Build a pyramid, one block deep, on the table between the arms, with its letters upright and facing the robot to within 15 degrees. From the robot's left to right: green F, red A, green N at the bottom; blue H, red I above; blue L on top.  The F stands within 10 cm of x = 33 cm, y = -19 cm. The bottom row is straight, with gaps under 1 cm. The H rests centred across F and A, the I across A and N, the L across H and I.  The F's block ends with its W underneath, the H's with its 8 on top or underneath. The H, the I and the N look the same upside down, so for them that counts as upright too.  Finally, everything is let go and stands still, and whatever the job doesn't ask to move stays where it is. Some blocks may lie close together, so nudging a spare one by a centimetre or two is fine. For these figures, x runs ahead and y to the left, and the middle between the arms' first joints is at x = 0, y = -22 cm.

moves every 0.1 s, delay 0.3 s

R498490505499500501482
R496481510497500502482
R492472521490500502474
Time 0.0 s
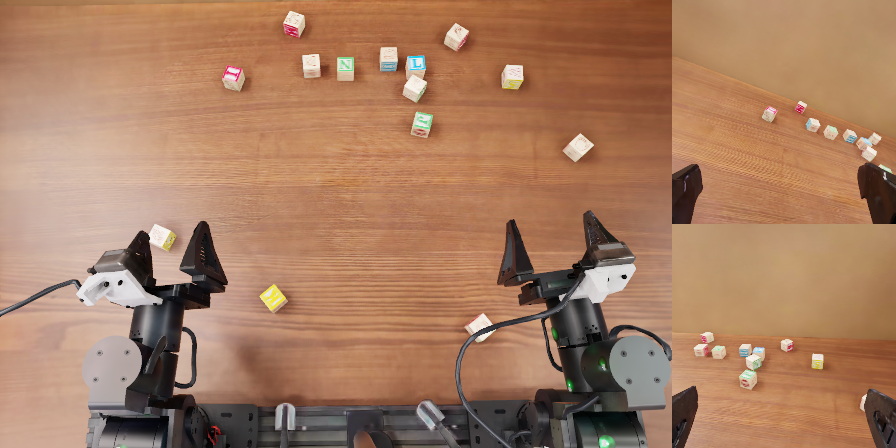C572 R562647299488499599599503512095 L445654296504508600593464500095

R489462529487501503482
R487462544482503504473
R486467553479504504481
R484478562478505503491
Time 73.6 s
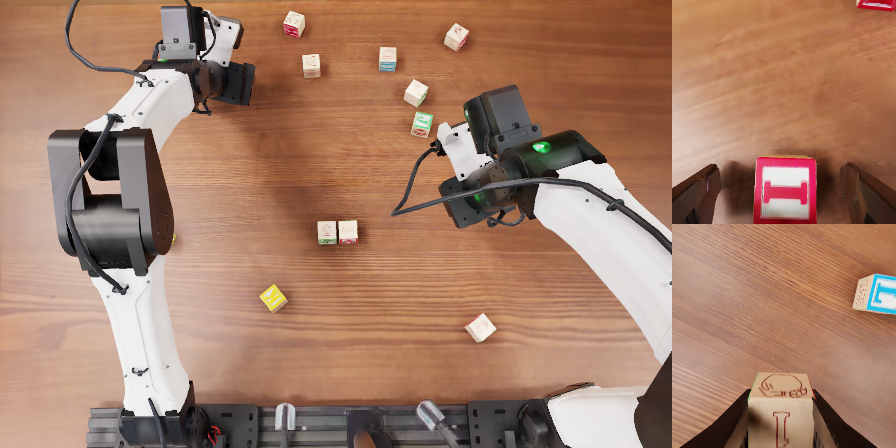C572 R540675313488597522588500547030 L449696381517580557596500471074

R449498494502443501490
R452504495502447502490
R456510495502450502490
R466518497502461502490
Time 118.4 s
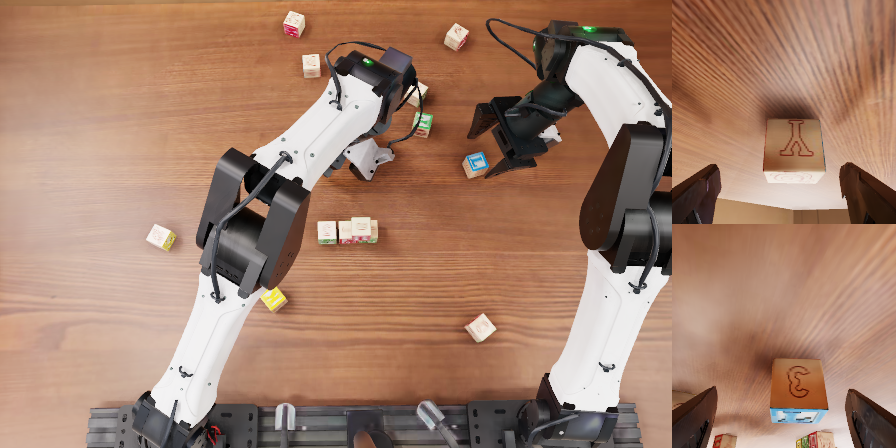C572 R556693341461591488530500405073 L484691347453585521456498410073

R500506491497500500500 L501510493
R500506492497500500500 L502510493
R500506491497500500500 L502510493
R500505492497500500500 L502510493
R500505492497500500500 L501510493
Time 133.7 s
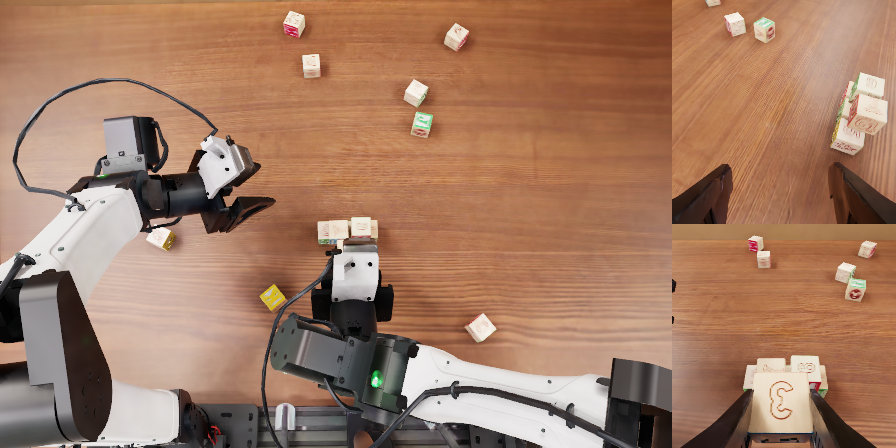C572 R500669295497543590600502502030 L469674320579553531537498407059

R500502499 L500498501
R500502499 L500498501
R500502499 L500498501
R500502499 L500498501
L500498501
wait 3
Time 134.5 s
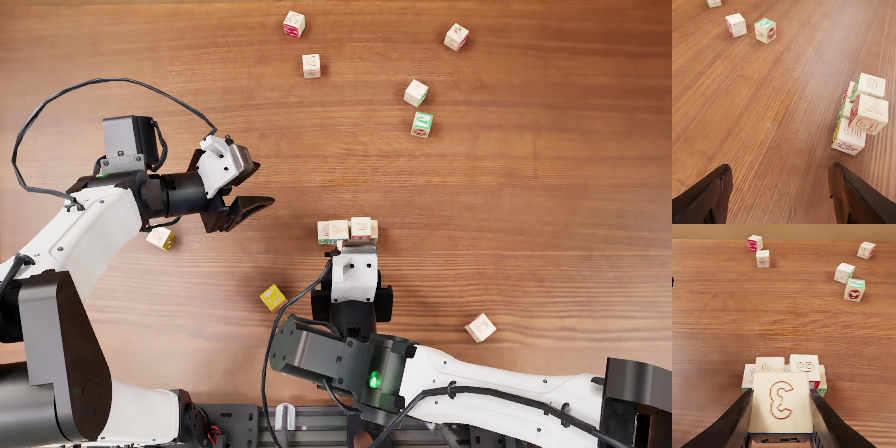C572 R500670294498542590600501502030 L469674320579553531537498407059

hold
R500501510
R500502521
R502505531
R506510535498499497490
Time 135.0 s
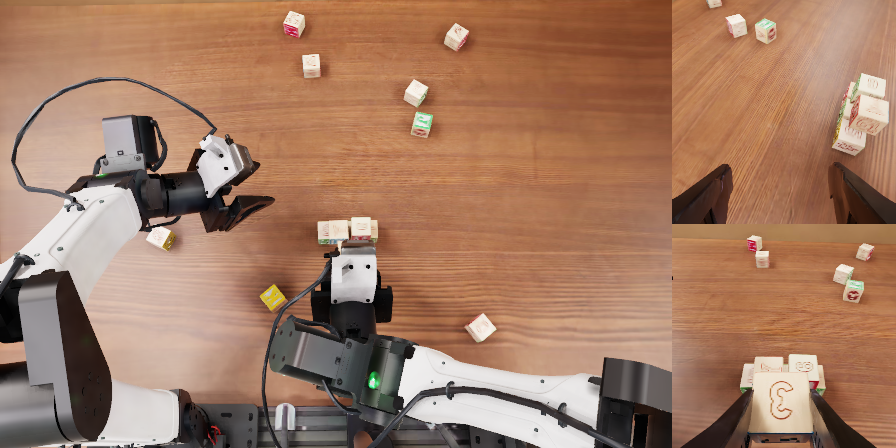C572 R500670294498542591600500503030 L469674320579552531537498407059

R505518526497497496490
R503524517496496495490
R502526507496496496490
R502523504497498497490
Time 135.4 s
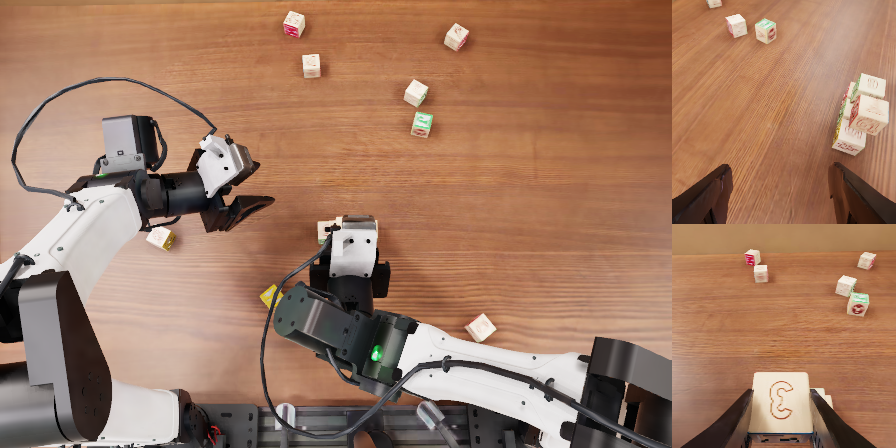C572 R500669304498539592600504500030 L469674320579552531537498407059

R502515502497498499490
R502508502
R501504502
R501503503
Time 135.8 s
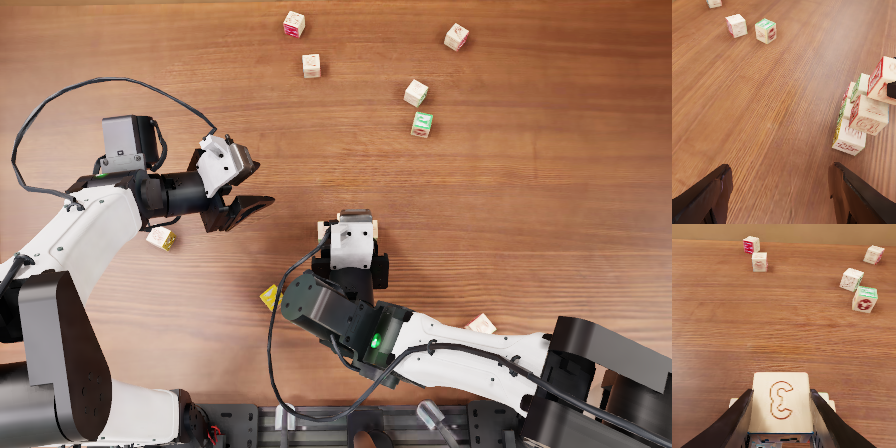C572 R500676306498541591600499503030 L469674320579552531537498407059

R501503503
R501503503
R501503503
R502503503
R502503503
R502503502
R501502501
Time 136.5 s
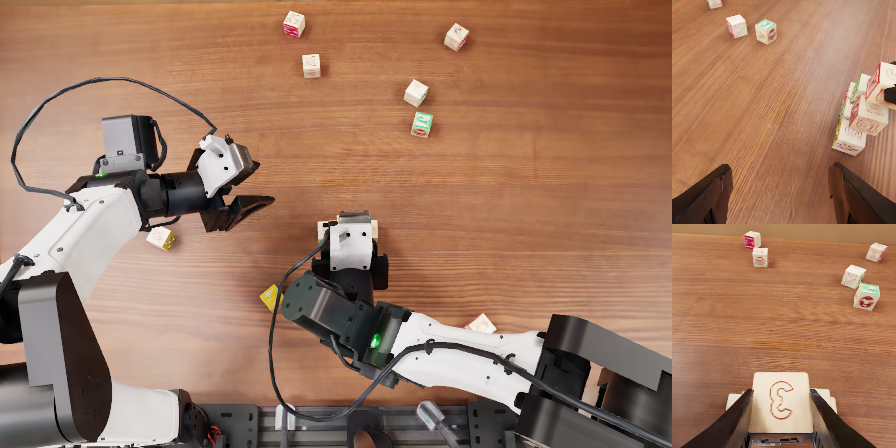C572 R500677306498541591600498503030 L469674320579552531537499407059

R501502501
hold
hold
hold
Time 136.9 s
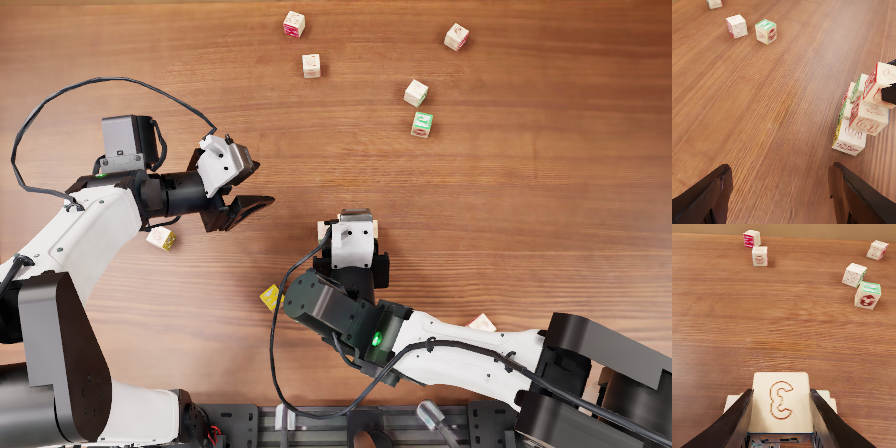C572 R500677307497542591600499504030 L469674320579552531537499407059

hold
hold
hold
hold
